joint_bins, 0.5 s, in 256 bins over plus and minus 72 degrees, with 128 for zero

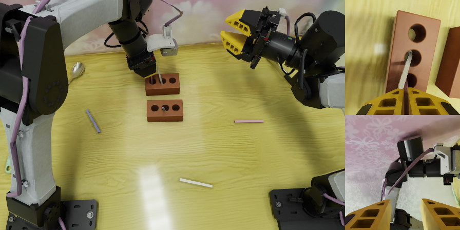R joints 13 86 34 57 -50 104, 340 -102 248, 46 89 5, -14 13 -98, 30. L joints -26 125 102 -66 19 50, 361 77 71, -12 -30 -94, -96 -21 19, 3. Camera -44 45 634, 43 -4 -90, -5 -100 2

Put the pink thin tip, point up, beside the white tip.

128 128 128 128 128 128 82 128 128 129 128 128 129 0
